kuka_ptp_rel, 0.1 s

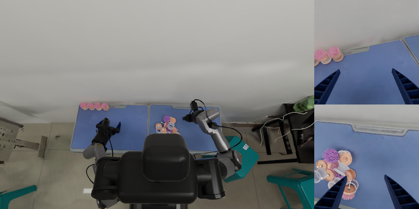R joints -15 -40 9 -115 134 -89 113, 367 -231 170, 29 19 -94, 11 -98 -17, 73. L joints 23 9 24 -122 -125 -54 -43, 342 323 183, 80 -19 -56, -24 -97 -1, 102. Camera 19 -4 1364, 36 0 -93, -1 -100 -1

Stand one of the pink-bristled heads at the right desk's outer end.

R: PTP_REL {A1 -3.84, A2 -2.38, A3 4.87, A4 2.26, A5 -4.02, A6 0.32, A7 4.12}
R: GRIP(71.8)
